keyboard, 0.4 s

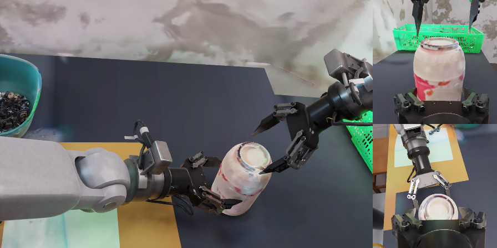R 262 603 458, -50 86 -3, -5 1 100, 87. L 244 710 454, 89 34 29, 31 0 -95, 85. Camera 780, 16 76 63, 98 -20 0

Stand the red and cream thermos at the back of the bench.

R> f2 w1 q16 L> x41
